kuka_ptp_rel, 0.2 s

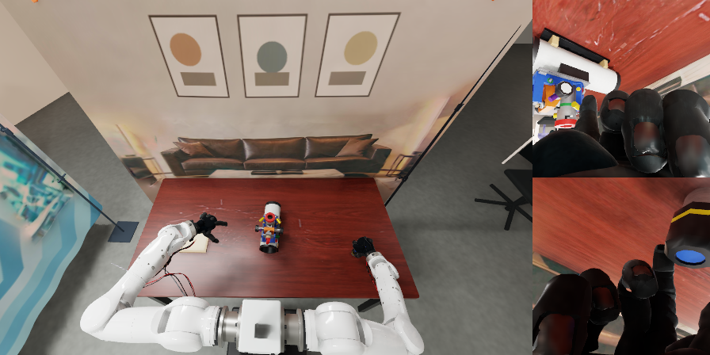R joints -99 -33 80 -68 -64 -17 -23, 418 -502 43, 2 16 -99, -99 11 -1, 33, tips -57 -132 168, -28 -171 163, -30 -151 102, -14 -149 95, -2 -130 70. L joints 100 -10 -87 -113 25 -22 -12, 412 254 246, -14 -40 -91, 94 -34 1, 73, tips -57 113 204, -34 196 198, -1 133 118, 2 131 100, 14 126 83. Camera -71 -30 1282, 63 4 -77, 4 -100 -2

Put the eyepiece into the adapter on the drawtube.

R: PTP_REL {A1 -0.92, A2 -5.30, A3 8.16, A4 -0.01, A5 -6.98, A6 -4.42, A7 1.97}
R: GRIP(25.1)
L: GRIP(75.1)
